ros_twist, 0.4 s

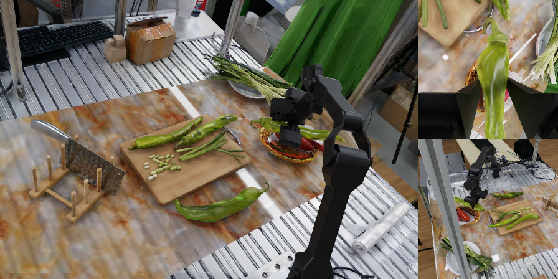R 410 -305 112, 33 -15 -93, 69 -63 35, 40. Camera -28 479 804, 48 -53 -69, -55 -80 23

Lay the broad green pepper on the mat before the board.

twist: {linear: {x: -0.186, y: 0.161, z: -0.077}, angular: {x: 0.23, y: 0.01, z: 0.51}}
gripper: {position: 0.035}
